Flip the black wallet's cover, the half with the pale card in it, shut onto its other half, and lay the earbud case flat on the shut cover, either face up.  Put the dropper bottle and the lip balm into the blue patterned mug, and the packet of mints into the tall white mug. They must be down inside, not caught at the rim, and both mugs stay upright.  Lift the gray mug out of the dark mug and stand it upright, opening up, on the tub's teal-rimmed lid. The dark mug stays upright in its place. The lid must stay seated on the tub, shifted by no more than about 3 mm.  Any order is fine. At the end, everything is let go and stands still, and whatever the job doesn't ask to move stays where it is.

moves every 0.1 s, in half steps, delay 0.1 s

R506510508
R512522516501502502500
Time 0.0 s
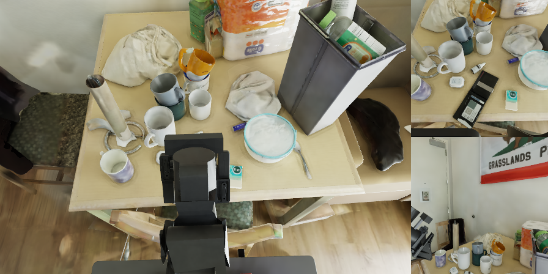C562 R495637298496566575600502505074

R525552534503504500493
R540586548503506500493
R548622549499506498493
R551638550497502500500
R552634541502500499494
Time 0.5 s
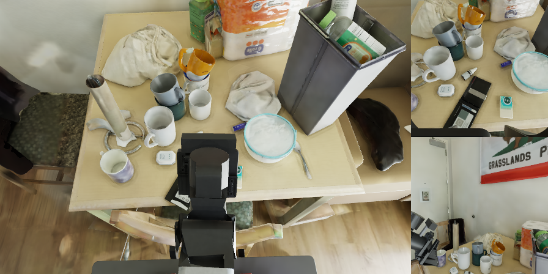C562 R504652306502564577600501497061

R554624537509500499500
R555620525510500497500
R553618516512500496500
R550608504510500497500
R541596495509498496500
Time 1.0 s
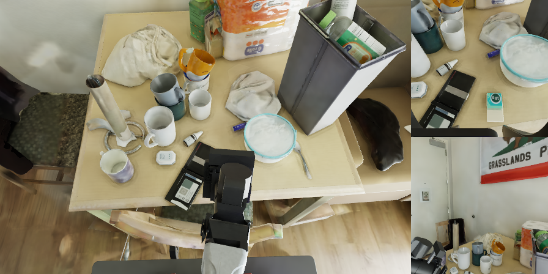C562 R515672308506561579600501491060

R528570494509496496500
R515550494508494497500
R504534495504494499500
R498530494500494500500
R495534489496494501500
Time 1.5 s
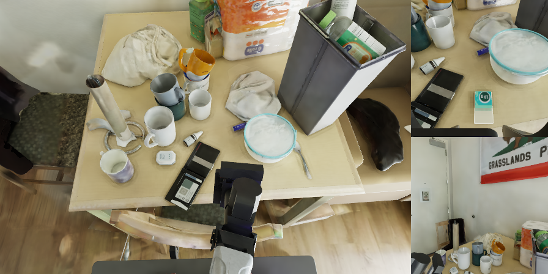C562 R520676309509554584599500490060

R493542483491494501500
R492546479490494503500
R492548479487496502500
R492542479487496502500
R495524486491498501500
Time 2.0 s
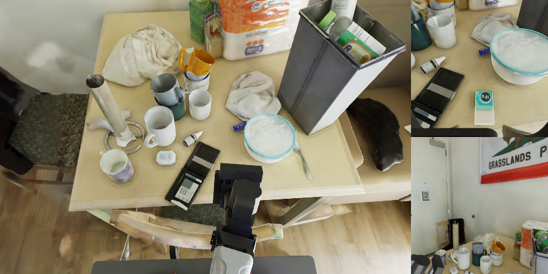C562 R519680307507557582600500492060

R497508492
R499504496
R499506496
R499504496
R499504496
R499504496
hold
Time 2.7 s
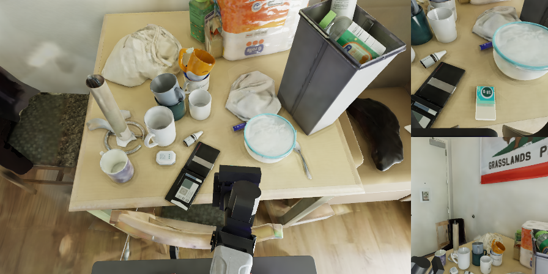C562 R519681306506558581600500492060

hold
hold
hold
hold
R507516513
R512536523503502500500
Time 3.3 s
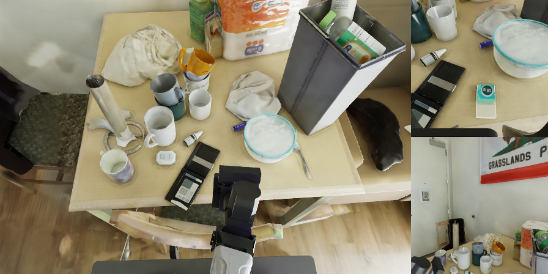C562 R519684306506560580600500492060

R515546534
R517534540509502499500
R513508542515500497500
R514494547518500494500
R514490547518500494500
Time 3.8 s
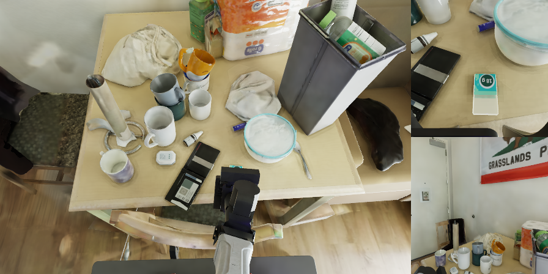C562 R520694308506563577600501492060

R513490545516500495500
R514488544516500495500
R513478542516500495500
R512476543516500495500
R512482543515500497500
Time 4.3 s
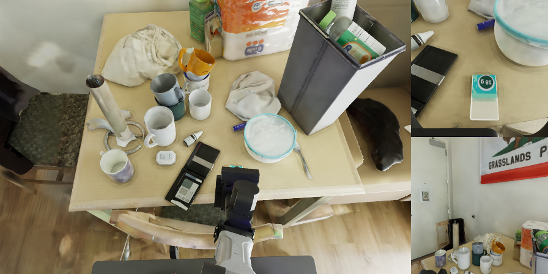C562 R521697309506562578600501492060

R512488543515500497500
R511490539512500496500
R509490533510500497500
R500500500500500500500
hold
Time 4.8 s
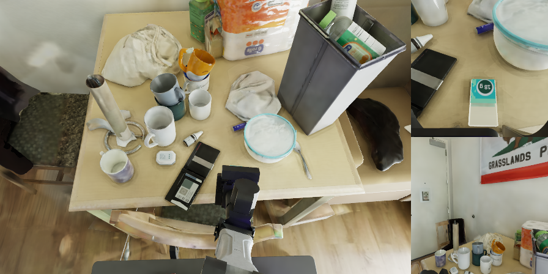C562 R521697311507561579600500491060

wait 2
R501492504504500499500
R502484506508500497500
R504484512508500497500
R504484519508500497500
R505484521508500497500
R507488527508500497500
R508492531509500499500
R508492531508500497500
R507492530508500497500
R506492525508500497500
R505492524508500497500
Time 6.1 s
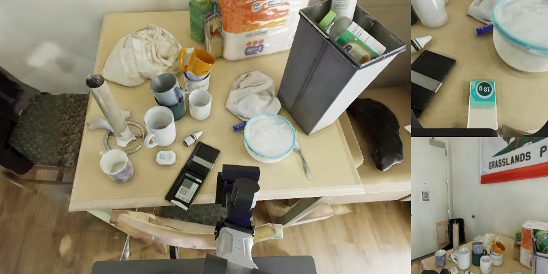C562 R522697312507560579600500491060

R505492524508500497500
R505492524508500497500
R505492524506500498500
R505492521506500498500
R506492518
R500500500500500500500
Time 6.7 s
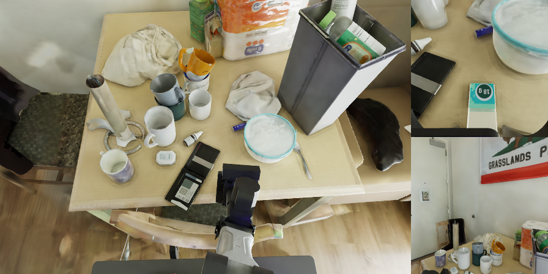C562 R522697313507560580600500492060

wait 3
R500488500502500499500
R500476500504500499500
R501472504
R503466510
R503470515
R505474521506500498500
R504474522508500497500
R504480519508500497500
R503488518506500498500
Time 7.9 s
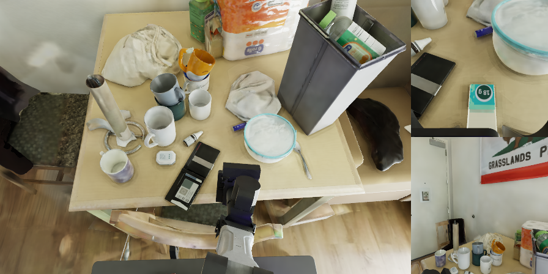C562 R522697313507560580600500492060

R505488516506500498500
R505492516506500498500
R504492519508500497500
R504492519509500499500
R503492518508500497500
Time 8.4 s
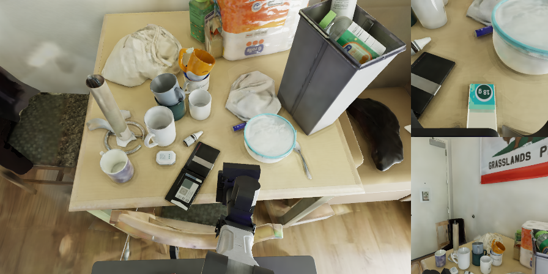C562 R522697313507560580600500492060

R502492516506500498500
R502492513
R502492513
R502492513
R504492512
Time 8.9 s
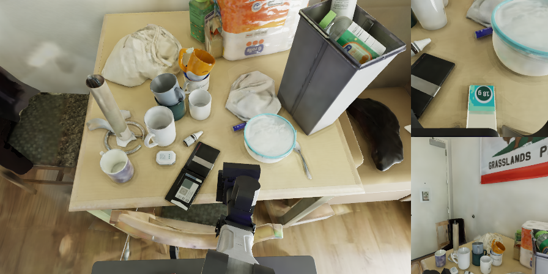C562 R522697314507559580600500492060

R504492512
R503494510
R503494510
R504492509
R503494508
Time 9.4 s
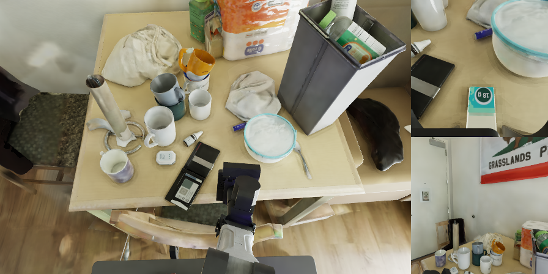C562 R522697314507559581600500492060

R503494508
R502494506
R504494505
R502494503
R502494503
R502494503503500500470
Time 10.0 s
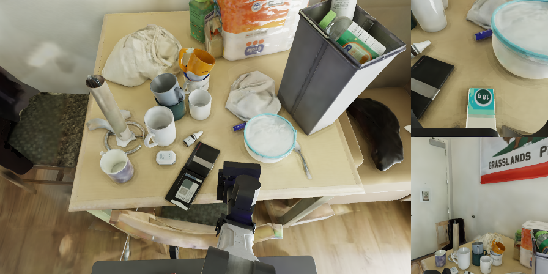C562 R522697315507558581600500492060

R501496502503500500470
R499486496502500499483
R496478488500500500493
R492456471500500500493
R487432458500500500493
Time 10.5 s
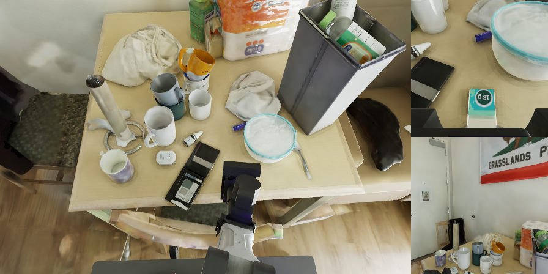C562 R522695315507557582600500492037

R465418469496506518490
R447428481486510535490
R430452502475516555490
R420456519471522563490
R415454519470528568490
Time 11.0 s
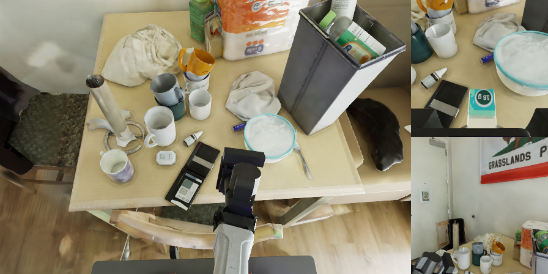C562 R514673322502556583597519485037

R412460512466530572490
R413470506458534572490
R411478500454534573490
R408476500453536571490
R408474502453538571504
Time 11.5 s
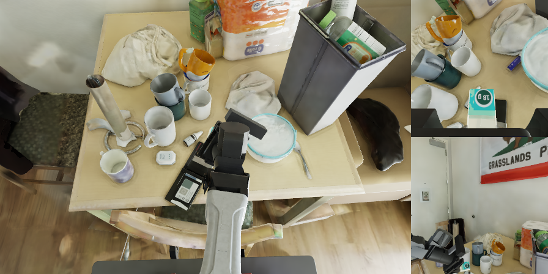C562 R501660331493563578582548468037

R409474504453540568500
R411474507452540567490
R411480510451542565490
R412484512452542564490
R412492514451544562490
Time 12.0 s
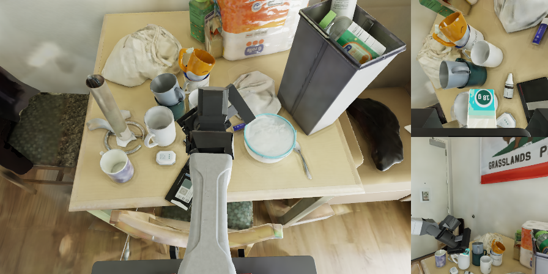C562 R485648341485570570550566444037

R413498516450544561504
R412502519449546559500
R414506518449546559490
R423512506450542554490
R431516500452540547490
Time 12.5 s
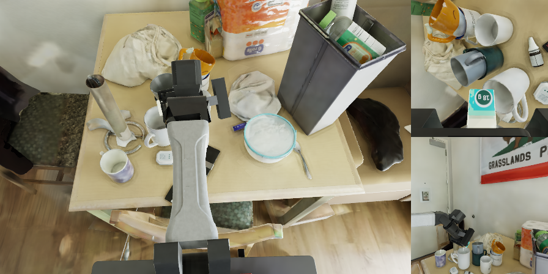C562 R468643352478576561512564424037

R451520491460532537490
R465522486466524527504
R480524480471514518500
R489520481478508514490
R492520479483504510490
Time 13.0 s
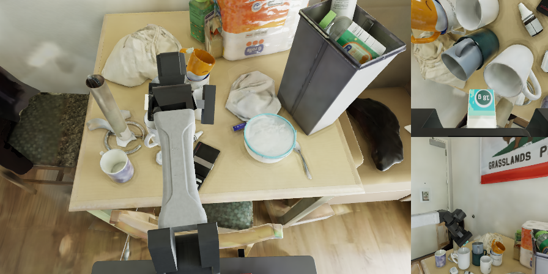C562 R463644353475580555492555417037

R492518479483502507490
R492518479485500506490
R493518480486500505504
R494516485489500505500
R495512489492500503490
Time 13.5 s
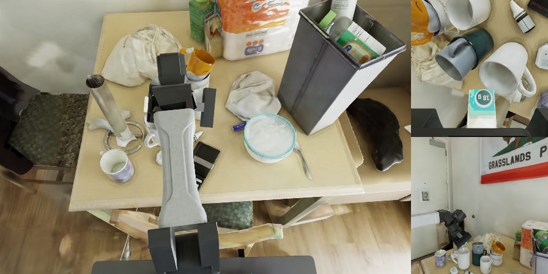C562 R462644352474581552490551415037

R495512494
R496510495
R499510498
R499508498499498498504
R499508498
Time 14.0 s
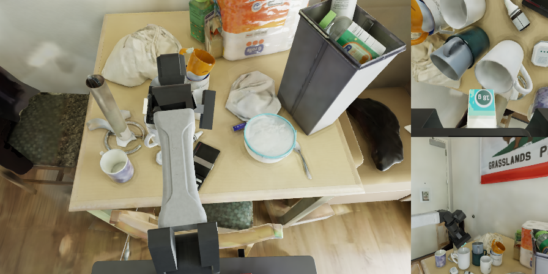C562 R462645351473582550489549414037

R500508500499498498490
R500506500
R500504500
hold
R500496500500500500504
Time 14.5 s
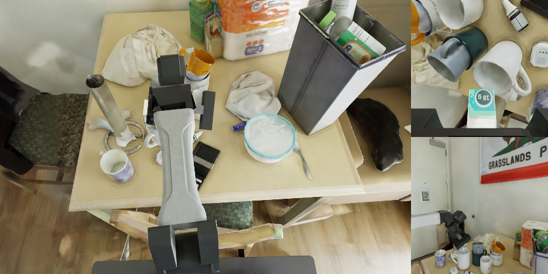C562 R462646351473583549489548413037

R500494500
R500494500503500500490
R500494503
R500494503
R500494503
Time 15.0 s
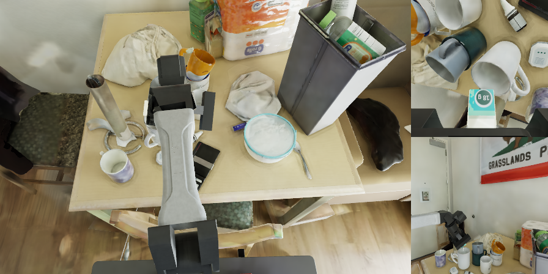C562 R462647350473583549490548413037

R500494503503500500504
R500494503
R499498516498508514490
R497504527492518526490
R498528531491520529490
R498552531490520527490
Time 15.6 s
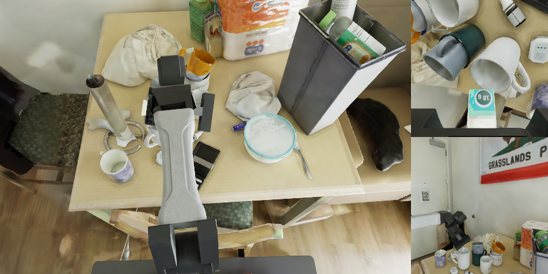C562 R460648351469583547484544412037

R506560528494514519504
R510556525498512511500
R514532527503508508490
R513524528506508505490
R514520527505506504490
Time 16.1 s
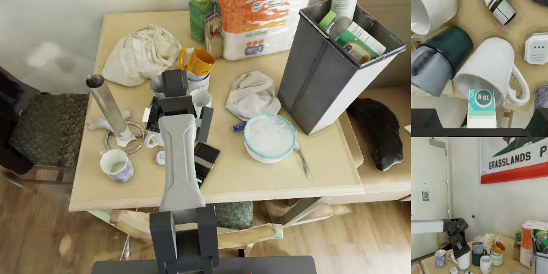C562 R459658353466582545478540411037

R515526524502506503490
R514522519500506503504
R515524517500506503500
R515528514500506503490
R517530513500506503490
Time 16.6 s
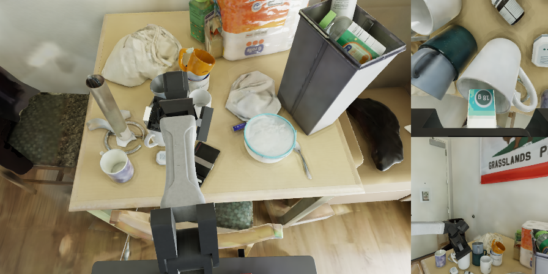C562 R459661354465581547477541412037

R516530515498506501490
R517526517500506503490
R517520517500506503504
R515516514500506503500
R515514511498506501514
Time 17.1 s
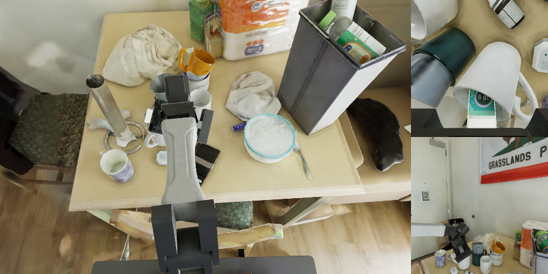C562 R459663355465581547477541412037

R514514509498506501510
R514514509498506501506
R514514509497506502500
R513514508497506502500
R509510506
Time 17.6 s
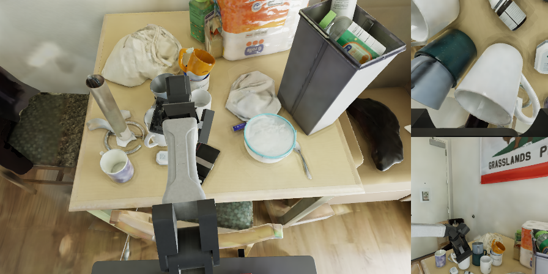C562 R460665356465581547475541412045

R505502504
hold
R498496501
R497496500
R497496500
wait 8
R500488500
R500478500
R500452500
R500426500
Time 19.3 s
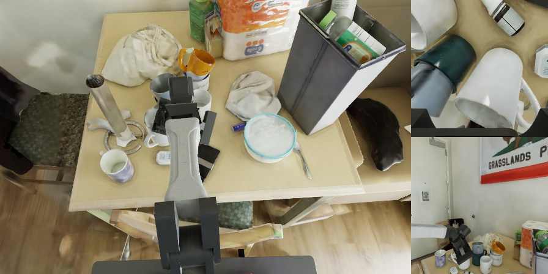C562 R461664356466581547474540412045

R530432503504498478500
R557460501506498456500
R586504492499498437495
R607536487492498424495
R622540484489498417493
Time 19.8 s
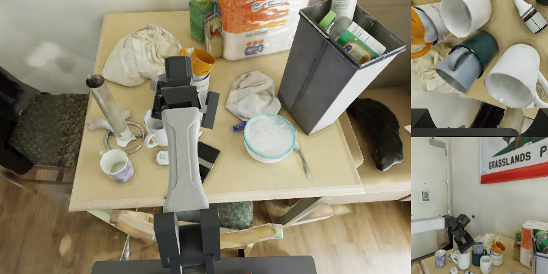C562 R467651360479581555484552416037

R631532479488496412500
R634526477486496412500
R635522479486494412500
R637532485484494413500
R637542488481496412500
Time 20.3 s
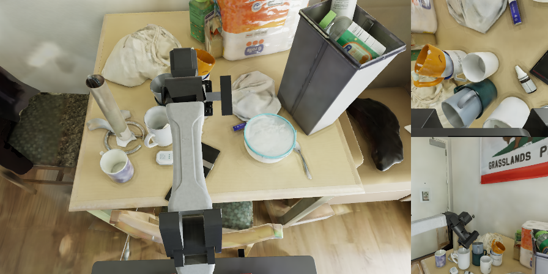C562 R486653360515583554511553416037

R637558505480498411496
R634566519481498412500
R632574536484500413500
R632574543487502413500
R630570539488506415500
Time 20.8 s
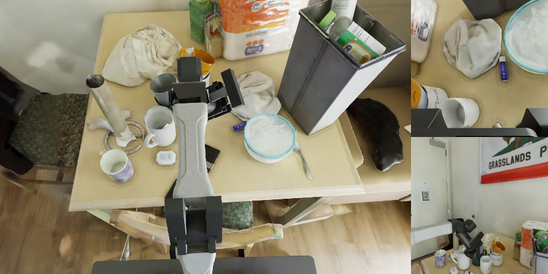C562 R506669363551573546534532411032

R628566533488510415500
R614558518487512423500
R604554507484514430500
R580536499486514446500
R563516494490512458500
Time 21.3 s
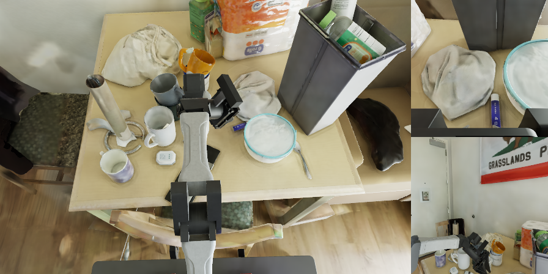C562 R522684367577550539540510409032

R544500493493510470500
R533490494495508479500
R527492493495506484500
R523496491493506487500
R520498493495504489500
